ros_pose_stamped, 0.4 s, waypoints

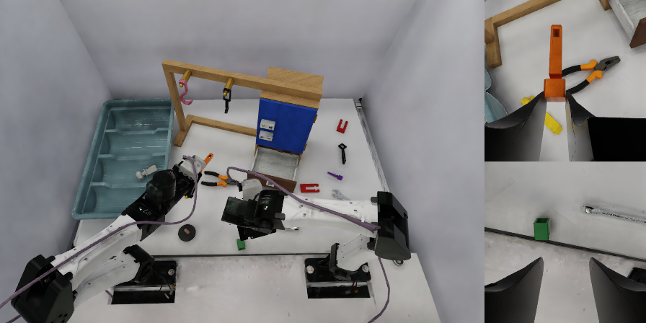R 98 -40 130, 37 8 -93, 23 -97 0, 52. L 276 144 159, 83 -44 -34, -52 -82 -22, 23. Camera -167 10 942, 53 -2 -85, -2 -100 1
right_pose: {position: {x: 0.0980, y: -0.0405, z: 0.1295}, orientation: {x: -0.975, y: -0.114, z: -0.191, w: 0.020}}
right_gripper: {position: 0.0522}
left_pose: {position: {x: 0.2760, y: 0.1442, z: 0.1591}, orientation: {x: 0.765, y: -0.289, z: 0.572, w: 0.071}}
left_gripper: {position: 0.0227}

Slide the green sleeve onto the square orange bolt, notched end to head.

right_pose: {position: {x: 0.0885, y: -0.0067, z: 0.1107}, orientation: {x: -0.980, y: -0.101, z: -0.167, w: 0.024}}
right_gripper: {position: 0.0572}
left_pose: {position: {x: 0.2759, y: 0.1416, z: 0.1560}, orientation: {x: 0.763, y: -0.298, z: 0.570, w: 0.068}}
left_gripper: {position: 0.0000}
